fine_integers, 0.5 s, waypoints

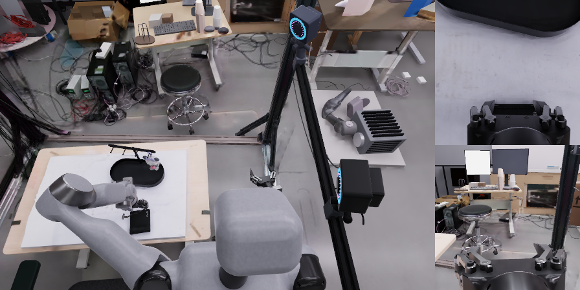R 535 -208 136, 95 15 -27, 16 -99 2, 88. L 398 409 16, 14 2 -99, 9 -100 -1, 67. Camera -107 46 1307, 56 -4 -83, -7 -100 0
53487,-20757,13590,-24275,-2177,-18427,8780,39789,40851,1614,-31153,-1467,-2285,6668

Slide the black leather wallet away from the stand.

53487,-20757,13590,-24275,-2177,-18427,8780,34405,39236,1616,-31266,1683,-2253,6826
